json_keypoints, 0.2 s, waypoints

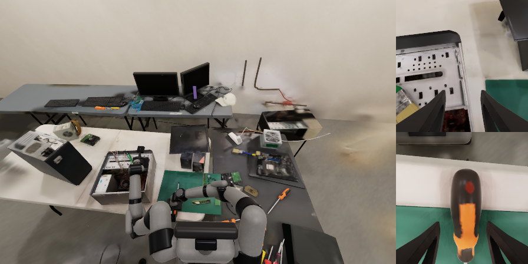R 274 189 26, 0 -2 -100, 1 100 -2, 52. L 524 401 246, 70 -7 -71, -9 -100 0, 39. Camera -115 14 1223, 68 2 -73, 1 -100 -2
{"right": {"points": [273.9, 191.0, 145.6, 273.7, 153.3, 26.2, 274.6, 224.9, 25.1]}, "left": {"points": [439.5, 409.5, 331.2, 520.8, 372.2, 245.9, 526.4, 430.8, 245.9]}}

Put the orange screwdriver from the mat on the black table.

{"right": {"points": [273.3, 191.4, 138.9, 272.9, 154.5, 19.2, 273.8, 226.4, 18.7]}, "left": {"points": [439.5, 409.5, 331.2, 520.7, 371.7, 245.9, 526.4, 431.4, 245.9]}}
